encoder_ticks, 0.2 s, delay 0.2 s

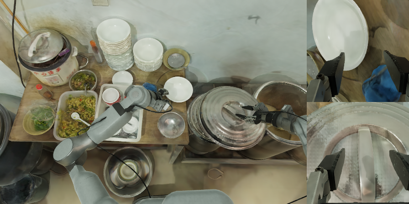R joints -119 6 83 99 56 -27 -49, 480 -371 142, 51 52 -69, 71 -70 0, 58. L joints -4 -55 31 -97 18 11 69, 581 10 119, 42 -41 -81, -63 51 -59, 48. Camera 103 88 1095, 42 -1 -91, -3 -100 0
699,2120,2998,3169,2687,1744,1495,58,2005,1427,2405,945,2251,2178,2833,48

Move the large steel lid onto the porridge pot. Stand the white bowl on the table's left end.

696,2096,2994,3146,2682,1751,1471,58,1991,1402,2432,980,2267,2152,2839,47
